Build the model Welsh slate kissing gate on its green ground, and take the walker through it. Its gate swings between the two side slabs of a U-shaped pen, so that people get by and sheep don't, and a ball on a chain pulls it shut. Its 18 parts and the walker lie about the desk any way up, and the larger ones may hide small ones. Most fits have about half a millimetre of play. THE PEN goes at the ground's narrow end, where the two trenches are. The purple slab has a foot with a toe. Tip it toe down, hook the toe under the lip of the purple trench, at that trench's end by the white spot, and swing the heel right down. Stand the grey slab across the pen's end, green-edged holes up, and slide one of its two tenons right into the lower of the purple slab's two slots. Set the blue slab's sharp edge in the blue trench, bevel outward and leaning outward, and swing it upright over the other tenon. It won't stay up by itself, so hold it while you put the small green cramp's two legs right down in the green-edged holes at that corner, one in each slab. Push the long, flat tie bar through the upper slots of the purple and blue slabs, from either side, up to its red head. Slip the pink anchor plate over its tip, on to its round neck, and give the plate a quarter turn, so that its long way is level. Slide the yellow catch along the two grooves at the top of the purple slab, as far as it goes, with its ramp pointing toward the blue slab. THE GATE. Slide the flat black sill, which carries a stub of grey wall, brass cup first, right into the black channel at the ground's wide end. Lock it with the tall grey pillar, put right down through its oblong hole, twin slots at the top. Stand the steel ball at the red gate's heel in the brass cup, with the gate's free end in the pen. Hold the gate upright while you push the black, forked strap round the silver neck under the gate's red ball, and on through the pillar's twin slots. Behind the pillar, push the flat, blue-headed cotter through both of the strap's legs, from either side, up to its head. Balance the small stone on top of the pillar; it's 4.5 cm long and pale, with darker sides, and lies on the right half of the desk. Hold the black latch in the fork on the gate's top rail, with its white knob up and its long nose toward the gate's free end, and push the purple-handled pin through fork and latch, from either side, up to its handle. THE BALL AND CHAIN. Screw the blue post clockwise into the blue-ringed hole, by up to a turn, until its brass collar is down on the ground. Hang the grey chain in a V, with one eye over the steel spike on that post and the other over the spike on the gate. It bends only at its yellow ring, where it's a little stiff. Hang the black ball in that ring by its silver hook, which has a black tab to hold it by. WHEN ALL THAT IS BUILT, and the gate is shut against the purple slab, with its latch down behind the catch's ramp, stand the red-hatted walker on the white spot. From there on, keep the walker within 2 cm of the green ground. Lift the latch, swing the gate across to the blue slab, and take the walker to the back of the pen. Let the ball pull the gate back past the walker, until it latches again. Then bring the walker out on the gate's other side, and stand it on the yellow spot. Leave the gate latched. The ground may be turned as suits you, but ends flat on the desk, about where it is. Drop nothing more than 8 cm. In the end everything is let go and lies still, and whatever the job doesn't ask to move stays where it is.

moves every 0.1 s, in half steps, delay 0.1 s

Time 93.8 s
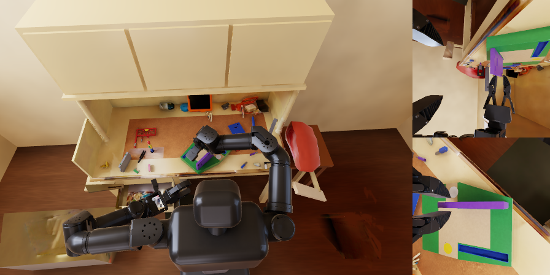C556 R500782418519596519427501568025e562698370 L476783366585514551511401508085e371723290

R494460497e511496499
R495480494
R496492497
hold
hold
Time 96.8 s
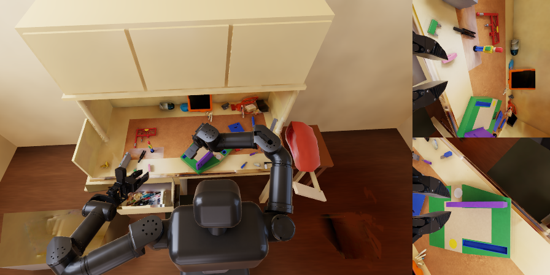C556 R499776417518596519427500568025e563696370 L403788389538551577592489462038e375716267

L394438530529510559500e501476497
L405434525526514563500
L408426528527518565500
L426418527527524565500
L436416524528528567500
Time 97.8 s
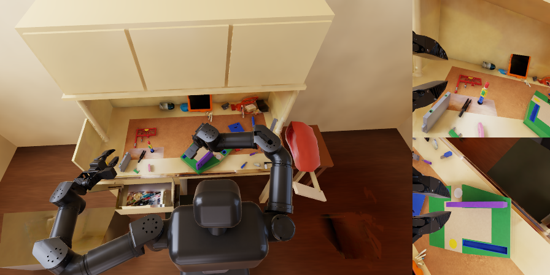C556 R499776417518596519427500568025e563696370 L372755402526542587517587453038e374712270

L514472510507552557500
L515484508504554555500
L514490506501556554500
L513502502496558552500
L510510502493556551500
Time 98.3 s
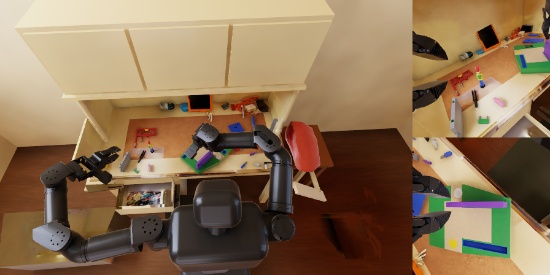C556 R499776417518596519427500568025e563696370 L377754402542559569450578463038e371712288

L504518503489556548500
L500520504487558548500
L492524511481556546500
L483534511475560551500e538436598
L468548517467566562500e551434606
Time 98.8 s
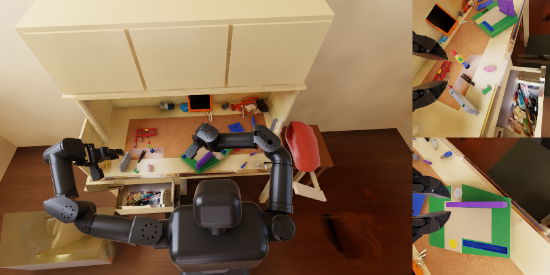C556 R499776417518596519427500568025e563696370 L378761402541580544415551486038e374710313

L454554524463572571500e563440616
L449570536459568573500e580458627
L452584543457562572500e594482633
L472578528469534545500e570508592
L481568507486510521500
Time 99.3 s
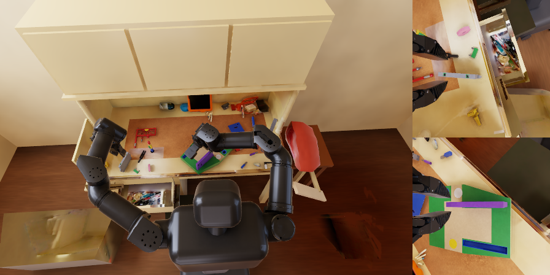C556 R499776417518596519427500568025e563696370 L371778410506600504404505526038e389701339

L487536500495500507500
L501512502
hold
hold
hold
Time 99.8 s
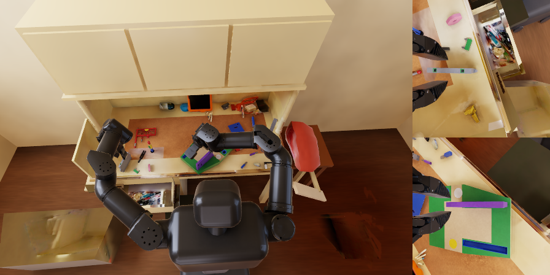C556 R499776417518596519427500568025e563696370 L369785411500600499404500528038e393705344

L498526501
L499550503502502499500
L503556501
L502544499
L502538499
L503536501
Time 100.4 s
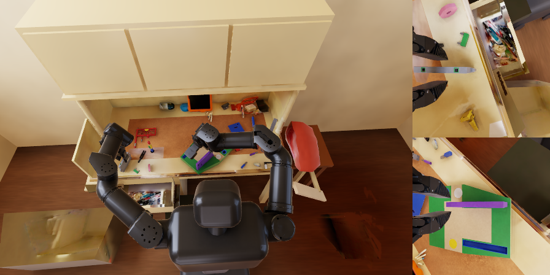C556 R499776417518596519427500568025e563696370 L369795411500600500404500529038e393709345

L501522502
L501506502
hold
hold
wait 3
L503500501502500499461
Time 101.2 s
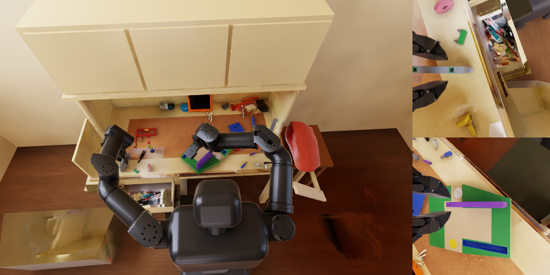C556 R499776417518596519427500568025e563696370 L368798411501600500404500528038e393711345

L503500501500500500461
L500500500500500500470
L499500498500500500488
L499502498500500500489
L497502499500500500489
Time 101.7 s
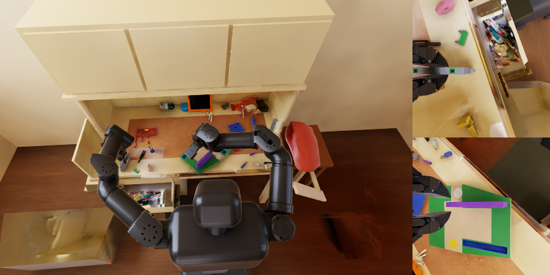C556 R499776417518596519427500568025e563696370 L369798411501600501404501529012e393711345

L500500500
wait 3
L500484500
L500466500
L498452501
L498452501
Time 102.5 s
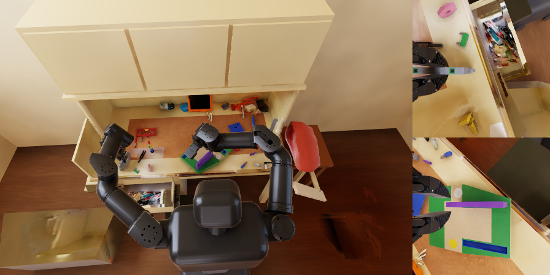C556 R499776417518596519427500568025e563696370 L369795411501600500404501529012e393710345

L498456501
L496460502
L496474502
L498490501
hold
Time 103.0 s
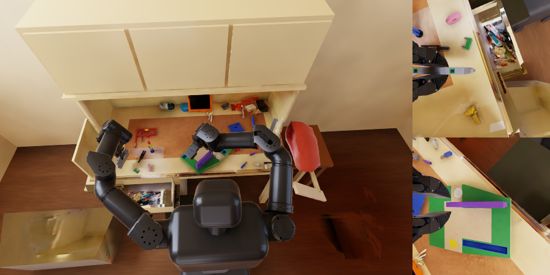C556 R499776417518596519427500568025e564696370 L369786411501600501404501528012e392705344

hold
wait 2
R507490501508498516500 L515478494501496502490
R513480502516496530500 L532458488501490502490
R522482502522496538500 L545456492502488499490
R520492499524494542500 L544470493501490497490
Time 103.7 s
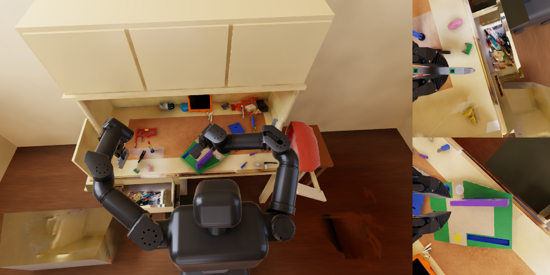C556 R501774419504596528427484567025e575697368 L372781409500600500403500524012e392703343

R522504495523492544500 L539480493501490497490
R522508495524492546500 L535482493502490499490e505482502
R524512494522494547500 L535486493499490498490e511470503
R524516494521494545500 L527484495500490500490
R521520498521494541500 L527486495501490502490
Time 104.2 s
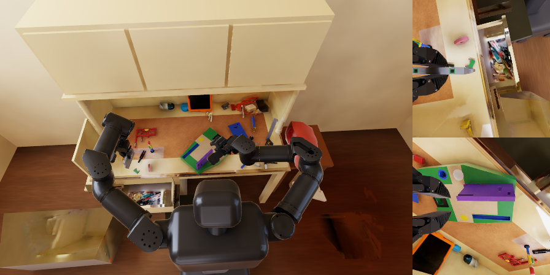C556 R506773420464580548440441554025e603707358 L383777407501600500401501515012e393698343

R521522498520494539500 L529486494501488502490
R517530498515496533500 L533484494501488502490
R514538502511498526500 L535484493500486500490
R505526502505498513500 L540486495500484500490
R506518499 L541488497501484502490
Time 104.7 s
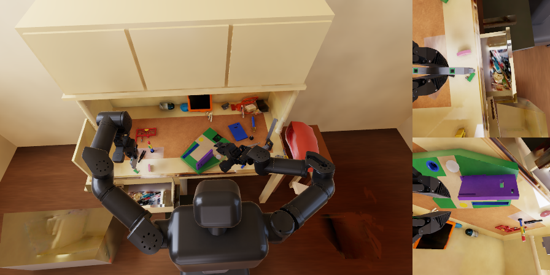C556 R509777421442557558459418540025e617718346 L392774405501600500400501504012e395693343

L544490497501484502490e507466492
L546490494498484501490e511456490
L550490492497482504490
L553492493499480503490
L563494494499478503490
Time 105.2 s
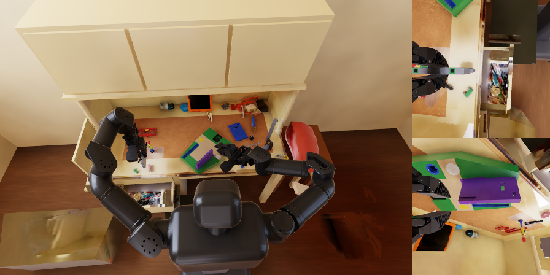C556 R510778421441557557459418540025e617719345 L406771405501600501401501489012e397686341

L571494497499476503490
L586498500498474501490
L597500504498470501490e513480500
L613506509498466501490e518488509
L634508514499464498490
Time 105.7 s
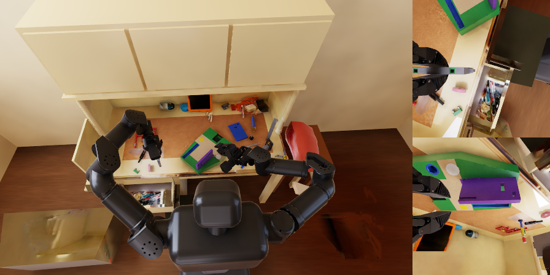C556 R510778421441557557460418540025e617719345 L427770406500600500407500463012e402678341

L639518520498464501490
L633524525499464503490
L619534528498466501490e555522550
L608536529500470500490e548536549
L587540524499476498490
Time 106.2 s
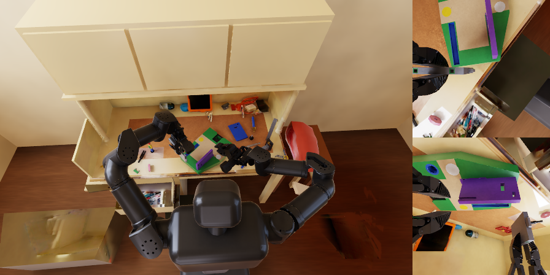C556 R510778421441557557460418540025e617719346 L459775413499600500424500435012e415677349

L572538521499484498490
L540542515500490500490
L523546506
L511544499e497534515
L507542496e490536512
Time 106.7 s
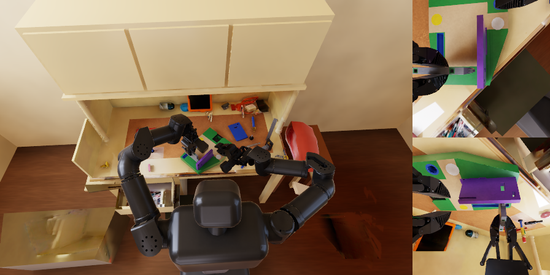C556 R510778421441557557460418540025e617719346 L471784416500600500431500427012e424683357

L506524495
L505508497
L502500504
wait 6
L504500498
L506502495503500501490
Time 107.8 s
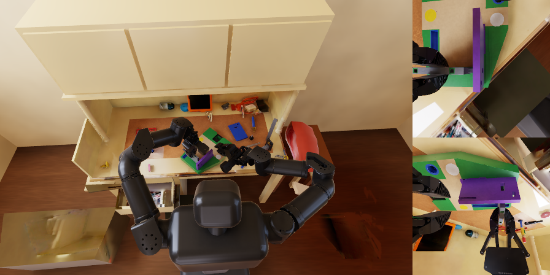C556 R510778421441557557460418540025e617719346 L472789416500600500431499427012e423687358

L506502495
L503500496
L503500496
L504500495
L505500493
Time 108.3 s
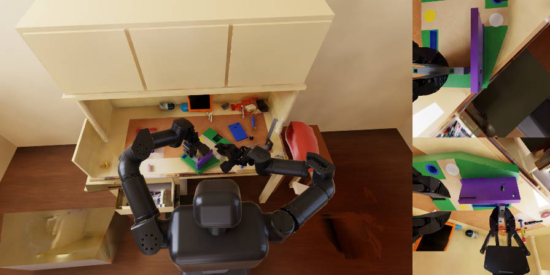C556 R510778421441557557460418540025e617719346 L473790415500600501432500427012e423687358

L507500492
L509500491
L509500491e494508501
L509500491e494508501
L508502489
